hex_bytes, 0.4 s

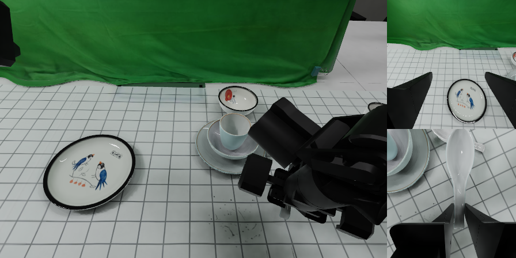R 187 367 168, 15 94 30, 91 -1 -42, 13. L -272 139 256, -2 64 77, 100 -1 3, 84. Camera 426, 3 74 68, 100 -3 0

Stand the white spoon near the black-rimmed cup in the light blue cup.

85076F7DC8A57DB9ACFFF800800800800800800056
